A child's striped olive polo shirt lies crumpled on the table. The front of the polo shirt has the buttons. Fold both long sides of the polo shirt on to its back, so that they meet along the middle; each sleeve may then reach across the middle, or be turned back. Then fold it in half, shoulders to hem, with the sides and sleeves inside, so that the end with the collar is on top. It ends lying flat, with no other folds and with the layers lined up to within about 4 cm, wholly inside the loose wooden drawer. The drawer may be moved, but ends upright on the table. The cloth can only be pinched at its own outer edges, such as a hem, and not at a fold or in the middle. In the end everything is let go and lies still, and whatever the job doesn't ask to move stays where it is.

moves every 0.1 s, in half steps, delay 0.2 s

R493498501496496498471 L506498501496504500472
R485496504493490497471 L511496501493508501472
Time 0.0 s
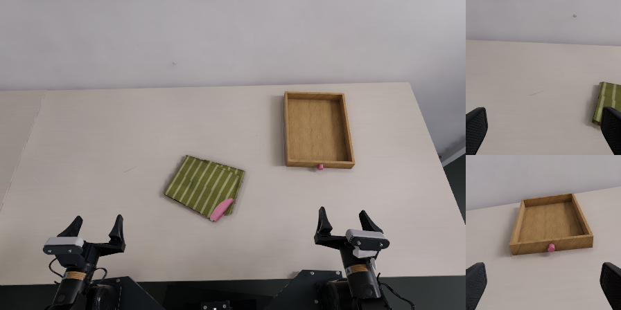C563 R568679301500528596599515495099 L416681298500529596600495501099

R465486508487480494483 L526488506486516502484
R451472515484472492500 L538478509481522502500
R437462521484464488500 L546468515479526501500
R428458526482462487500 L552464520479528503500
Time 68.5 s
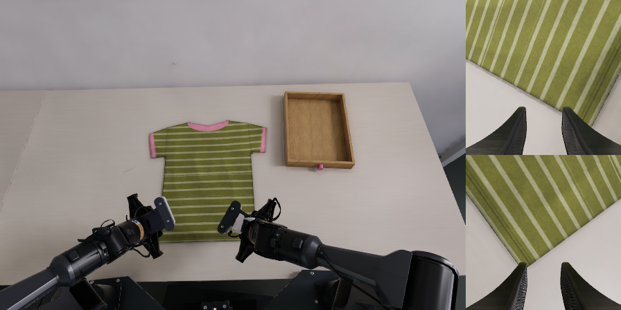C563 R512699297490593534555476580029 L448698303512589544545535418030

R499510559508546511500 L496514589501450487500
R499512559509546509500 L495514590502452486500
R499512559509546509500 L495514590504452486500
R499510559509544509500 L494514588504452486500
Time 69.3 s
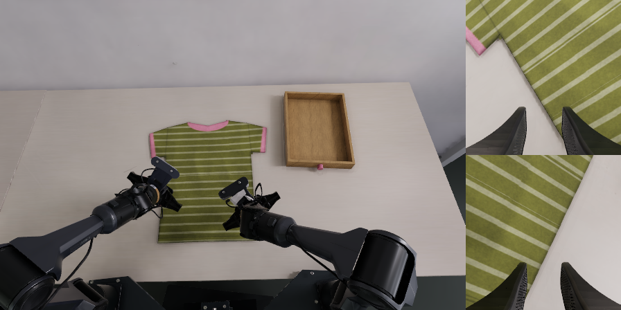C563 R513706313503591542587477543029 L447704329498588547584527454030

R502508552509540509500 L488514574505456489500
R504504544508532506500 L488510558503466493500
R503502537508526506500 L486508549504470495500
R505500531507522503500 L487506542504474497500
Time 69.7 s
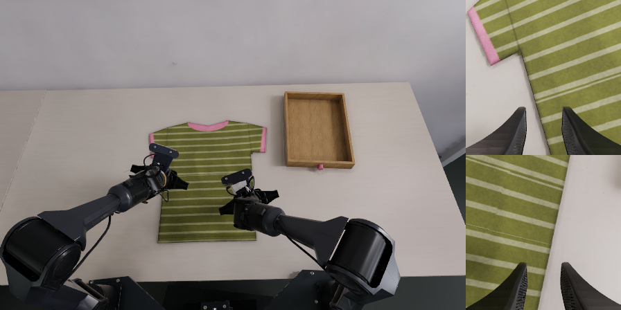C563 R512709320508589545596480522029 L447707340493587548595520476030

R507500528505520503500 L487506538504478497500
R508498526506518501500 L487504533503482499500
R509496524504516500500 L486504529503484499500
R509494519504512500500 L487502523502486501500
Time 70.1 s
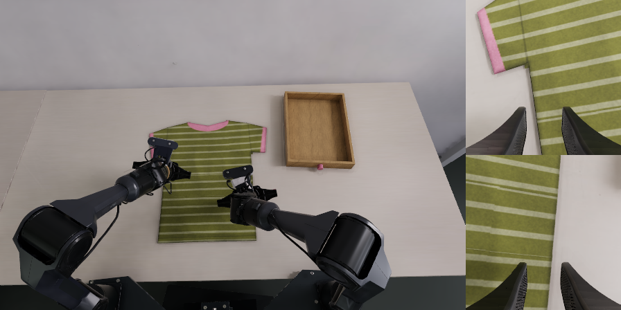C563 R512711324510588545598483511029 L447709346490587548598517488030

R509494519504512500500 L488502521503488499500
R509496518504512500500 L489502524503486499500
R509496519505514498500 L488502525503486499500
R509494518505510498500 L490500522502490501500
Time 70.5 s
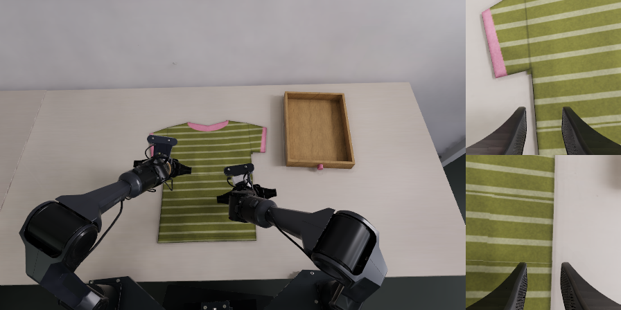C563 R512712326512588546599484505029 L446710348489587548599516494030

R508492515504508497500 L489498515501492503500
R507492512504504497500 L489498510
R508492511 L489498508
R509492509 L489500508
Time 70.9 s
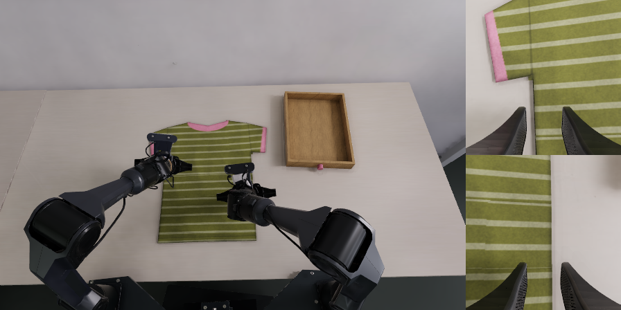C563 R512712327513588546599484502029 L446710350488587548599515498030

R509492509 L491498509
R507492508 L492498507
R504494506 L493498506
R501496503 L496500503
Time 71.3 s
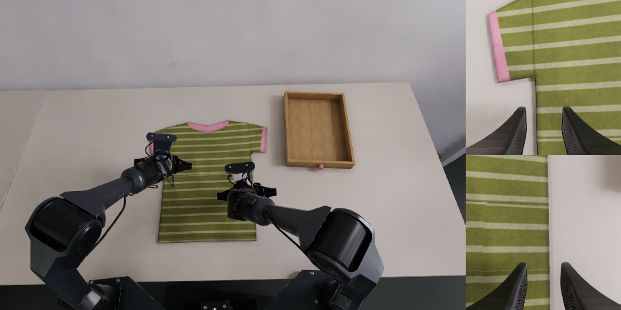C563 R513712327514587546599483501029 L446710351487587548599516499030

hold
hold
hold
hold
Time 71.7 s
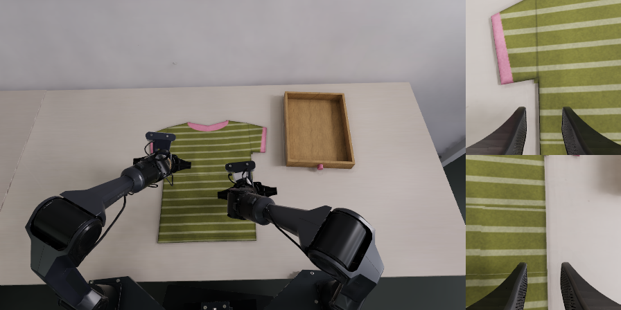C563 R513711328515587547598483500029 L445710351486586548599516500030

R501516507 L497516501
R504530515501500503500 L494532504501502498500
R505542518 L493542506
R502546514 L495544502
R501544507 L498538499
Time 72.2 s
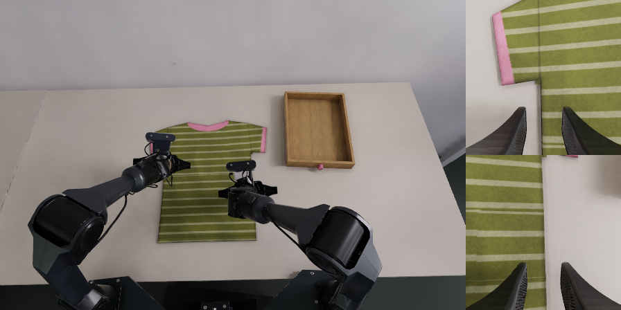C563 R514713330516587548598483499029 L444712352485586548599517500030

R503538504 L499532497
R504532502 L500528496
R503528499 L500526496
R502528496 L501524494
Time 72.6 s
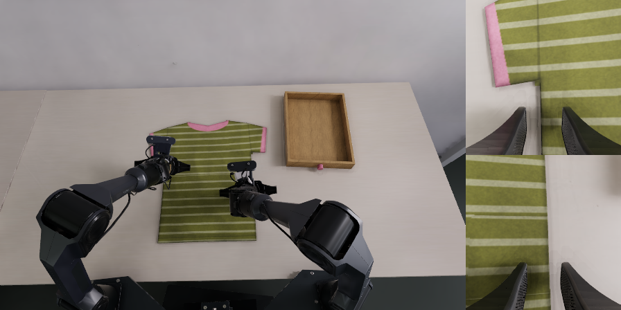C563 R514718332515586548599484499029 L443718353485586549599517500030

R500528496 L503524495
R501530494 L503524495
R500528491496498500471 L502520492496502498470
R501528489496498500471 L502520490496502498470
